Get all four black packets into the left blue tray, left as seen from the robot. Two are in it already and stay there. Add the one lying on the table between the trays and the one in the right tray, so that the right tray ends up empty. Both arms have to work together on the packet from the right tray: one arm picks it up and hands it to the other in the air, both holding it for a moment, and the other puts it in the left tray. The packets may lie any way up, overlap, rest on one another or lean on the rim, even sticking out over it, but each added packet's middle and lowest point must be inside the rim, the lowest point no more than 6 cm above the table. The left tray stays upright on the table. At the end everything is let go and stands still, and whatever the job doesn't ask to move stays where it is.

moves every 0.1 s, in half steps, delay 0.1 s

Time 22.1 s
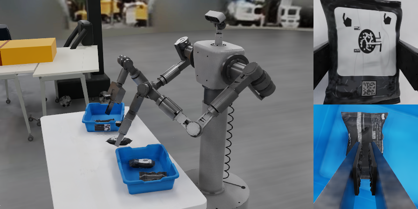C519 R424687760460590484462500593006e488672813 L450695679459591504512501599065e545663653 E500536

hold
R500500500500500500505
hold
R500500500500500500505
hold
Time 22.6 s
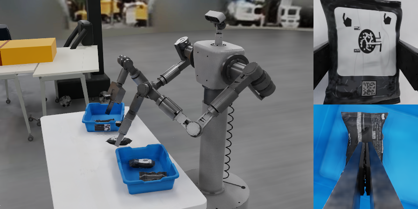C519 R424687760460590484462500593000e488672813 L450695679459591504512501599065e545663653 E500536

hold
R500500500500500500540 L500492500
R500502500500500500540 L500484500
R500500500500500500540 L500482500
R500500500500500500540 L500484500
R500500500500500500540 L500486500
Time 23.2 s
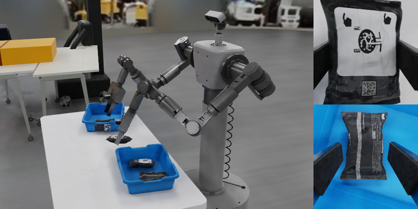C519 R424687760460590484462500593074e488672813 L450691679459591504512501599065e544661653 E500536

R500502500500500500519 L500488500e497486486
L500490500e496486483
L499490497
L500492500
Re490500509 L500492500
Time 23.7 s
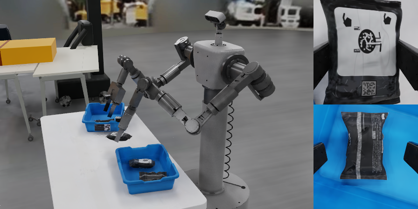C519 R424687760460590484462500593093e488672813 L450688679459591504512501599065e543658651 E500536

Re490500509 L500494500
L500494500
L501494498
L500494500
L500494500e499490488
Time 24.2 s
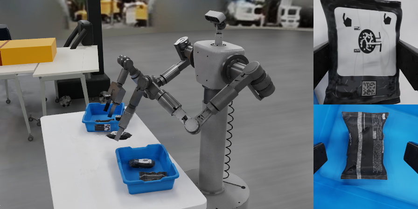C519 R424687760460590484462500592093e487672813 L450686679459591504512501599065e542657651 E500536

L500494500e499488487
L499496497
L500496500
L500494500
L500494500
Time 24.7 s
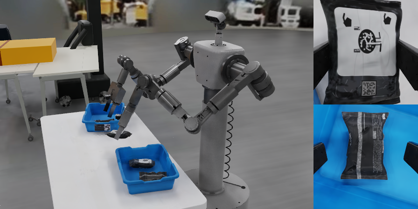C519 R424687760460590484462500593093e487672813 L450685679459591504512501599065e542655650 E500536

L500496500
L500496500
hold
hold
hold
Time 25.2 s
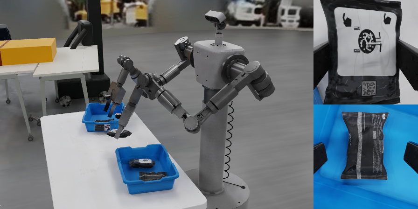C519 R424687760460590484462500593093e487672814 L450684679459591504512501599065e542655650 E500536

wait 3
R501512498
R503524499500502500500
R504528500500504500500
R504528500
R503528499500504500500
R502516501
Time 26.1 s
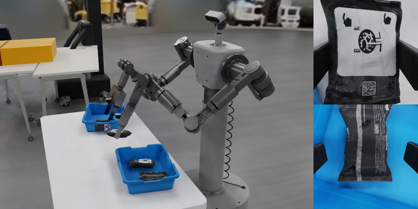C519 R425693760460590485465500594093e490675815 L450684679459591504512501599065e542655650 E500536

R500516500
R500526500
R502530501
R500528500e502514516
R500528500e499514517
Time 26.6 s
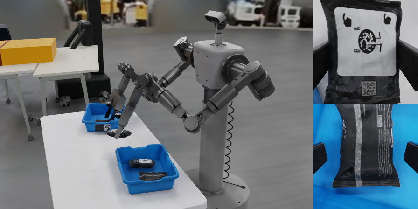C519 R425698759460590485465500594093e492678816 L450684679459591504512501599065e542655650 E500536

R500522500
R500516500
R500514500
R500508500500500500495
R500502500500500500495
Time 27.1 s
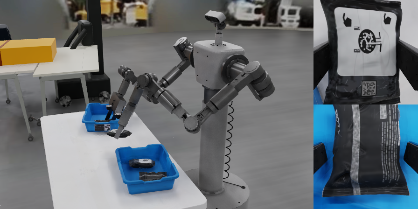C519 R425703759460590485465500594091e492681818 L450684679459591504512501599065e542655650 E500536

R500500500500500500490
R500500500500500500490
R500500500500500500490
R500500500500500500490
R500500500500500500490
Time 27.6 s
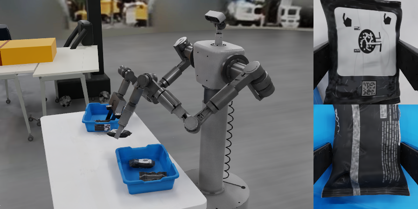C519 R425703759460590485465500594075e492681818 L450684679459591504512501599065e542655650 E500536

R500500500500500500490
R500502500500500500490
R500500500500500500490
R500500500500500500490
R500500500500500500490
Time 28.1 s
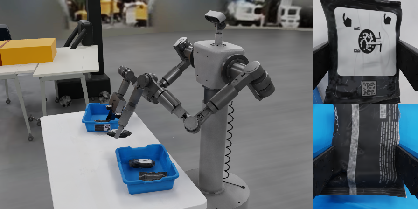C519 R425703759460590485465500594056e492681818 L450684679459591504512501599065e542655650 E500536

R500500500500500500490
R500500500500500500490
R500500500500500500495
R500502500500500500495
R500490500500500500495
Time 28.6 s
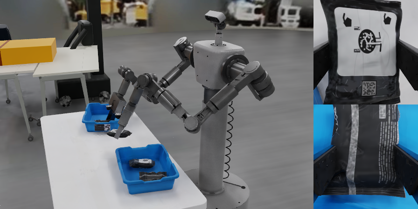C519 R425703759460590485465500594055e492681818 L450684679459591504512501599065e542655650 E500536

R502476501500500500505
R500472500
R498472499
R500472500
R500472500
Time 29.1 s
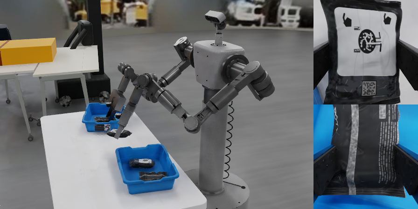C519 R425698760460590486465500594055e490678817 L450684679459591504512501599065e542655650 E500536

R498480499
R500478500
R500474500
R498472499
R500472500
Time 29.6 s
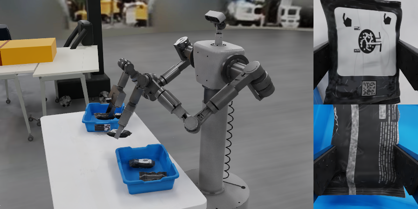C519 R425691760460590485465500594055e488674815 L450684679459591504512501599065e542655650 E500536

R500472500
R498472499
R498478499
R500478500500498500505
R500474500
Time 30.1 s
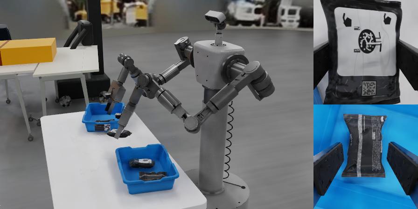C519 R425683760460590485465500594049e485670813 L450684679459591504512501599065e542655650 E500536

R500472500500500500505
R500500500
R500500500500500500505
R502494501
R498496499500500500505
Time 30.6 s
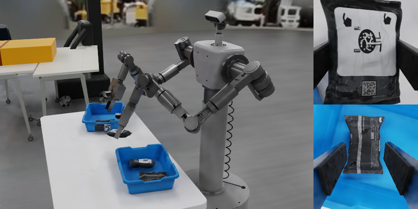C519 R425680760460590485465500594043e484668813 L450684679459591504512501599065e541655650 E500536

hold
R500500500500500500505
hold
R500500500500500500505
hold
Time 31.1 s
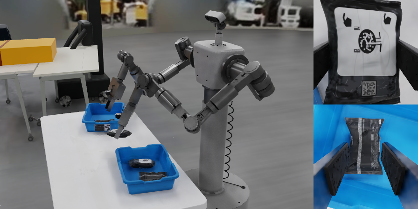C519 R425680760460591485465500594035e483667812 L450684679459591504512501599065e541655650 E500536

R500500500500500500505
hold
R500500500500500500505
hold
R500500500500500500505
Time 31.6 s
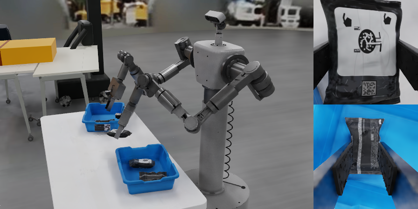C519 R425680760460591485465500594028e483667812 L450684679459591504512501599065e541655650 E500536

hold
R500502500500500500505
hold
R500500500500500500505
hold
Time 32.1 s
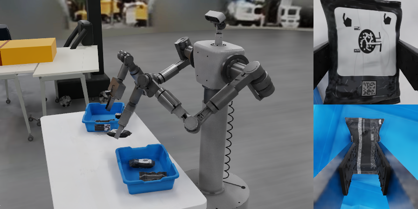C519 R425680760460591485465500594019e483667812 L450684679459591504512501599065e541655650 E500536

R500500500500500500505
hold
R500500500500500500505
hold
R500500500500500500505
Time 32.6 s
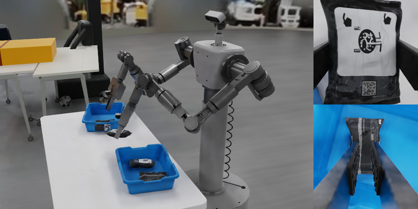C519 R425680760460591485465500594012e483667812 L450684679459591504512501599065e541655650 E500536

hold
R500500500500500500505
hold
R500502500500500500505
hold
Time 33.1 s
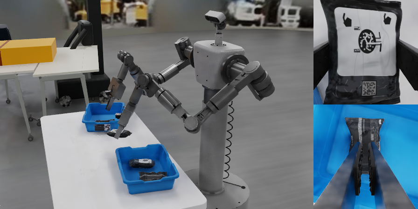C519 R425680760460591485465500594005e483667812 L450684679459591504512501599065e541655650 E500536

R500500500500500500505
hold
R500500500500500500505
hold
R500508500500500500540
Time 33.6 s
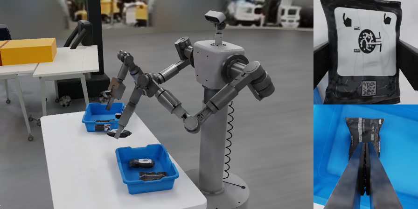C519 R425680760460591485465500594000e484667812 L450684679459591504512501599065e542655650 E500536

R500514500500500500540
R500514500500500500540
R500512500500500500540
R500510500500500500540
R500510500500500500519
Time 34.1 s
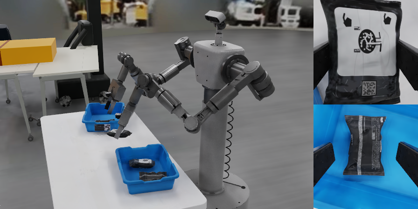C519 R425683760460591485465500594090e485669813 L450684679459591504512501599065e542655650 E500536

R500510500
R500508500
R500506500
R500506500
R500506500
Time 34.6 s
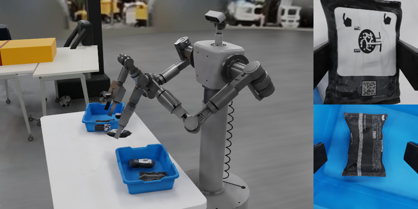C519 R425685760460591485465500594094e485670813 L450684679459591504512501599065e542655650 E500536

R500508500
R500508500
R499506502
R499506502
R500506500
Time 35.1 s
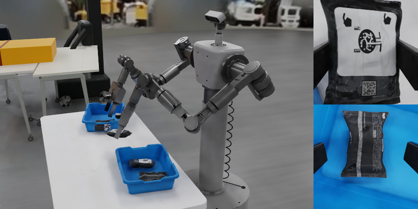C519 R425686760460591485465500594094e486671814 L450684679459591504512501599066e542655650 E500536

R500506500
R500506500
R500506500
hold
hold
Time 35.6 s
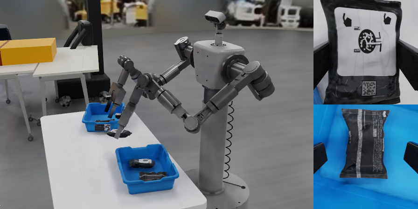C519 R425688760460591485465500594094e486672814 L450684679459591504512501599066e542655650 E500536

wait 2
R500512500503500493500
R501524498505500483500
R501518498503500488500
R501516498505500489500
R503520499506500485500
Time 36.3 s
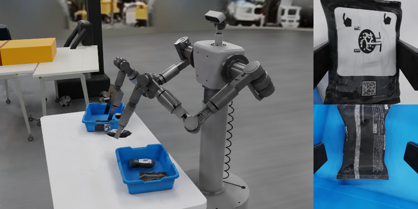C519 R425692760468594488465500594094e485670813 L450684679459591504512501599066e542655650 E500536

R503518499506500487500
R500516500502500495500
R500516500
R502516501
R500514500
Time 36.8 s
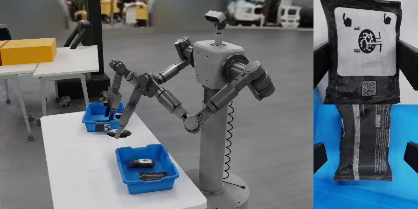C519 R425696760475596491466500594094e484668812 L450684679459591504512501599066e542655650 E500536

R500514500
R500512500
R500512500
R500510500
R500508500
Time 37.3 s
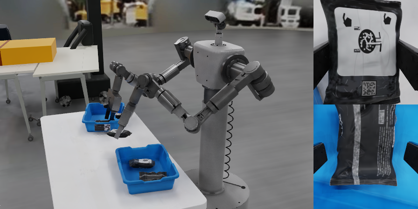C519 R425699759475596491465500594094e485670813 L450684679459591504512501599066e542655650 E500536

R500508500
R500508500
R500508500
R500506500
R500506500
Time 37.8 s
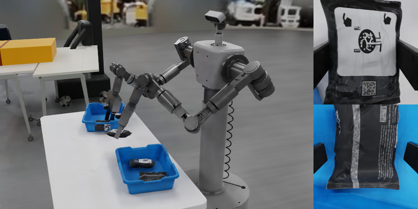C519 R425701759475596491465500594094e486671813 L450684679459591504512501599066e542655650 E500536

R500508500
R501508498
R500506500
R500506500
R500506500
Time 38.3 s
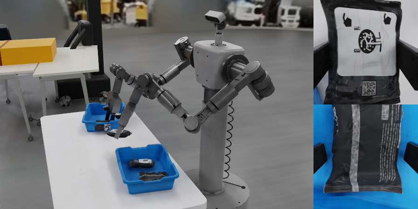C519 R425703759475596491465500594094e486671814 L450684679459591504512501599066e542655650 E500536

R500506500
R500506500
hold
hold
hold
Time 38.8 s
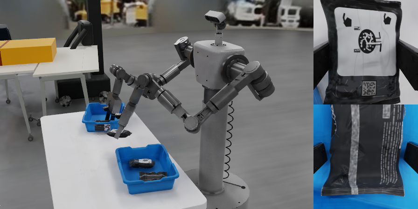C519 R425704759474596491465500594094e487672814 L450684679459591504512501599066e541655650 E500536

hold
R500504500
R500508500
R502508501
R502506501
R500504500500500500495
R500504500501500498495
R501506503501500498492
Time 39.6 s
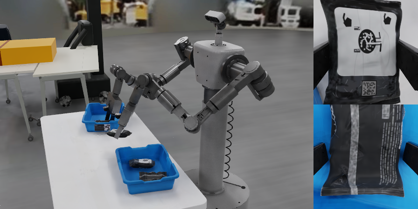C519 R425704759474596490465500594091e487672814 L450684679459591504512501599066e541655650 E500536

R501502503500500500495
R500502504500500500492
R502500501500500500495
R499502502500500500492
R501500503501500498492
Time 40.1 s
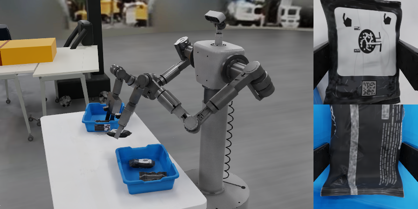C519 R425704759474596490465500594079e487672814 L450684679459591504512501599066e541655650 E500536

R501500503501500498492
R500500500500500500492
R500500500500500500492
R500500500500500500492
R500500500500500500492
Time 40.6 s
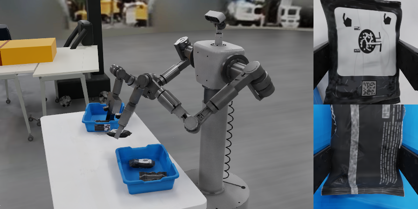C519 R425704759474596491465500594063e487672814 L450684679459591504512501599066e541655650 E500536

R500500500500500500492
R500500500500498500492
R500500500500498500492
R500500500500500500492
R500500500500500500492
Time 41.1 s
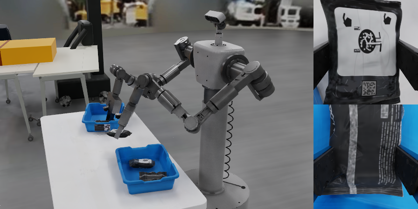C519 R425704759474596491465500594055e487672814 L450684679459591504512501599066e541655650 E500536

R500500500500500500495
R500502500500500500506
R500488500
R500476500
R500486500
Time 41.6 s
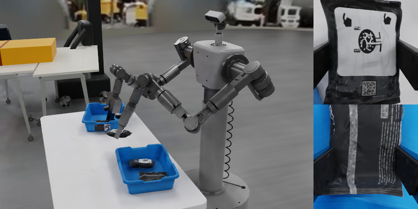C519 R426703760475597491465500594055e487672814 L450684679459591504512501599066e541655650 E500536

hold
hold
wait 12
R500488500
R500476500
R500472500
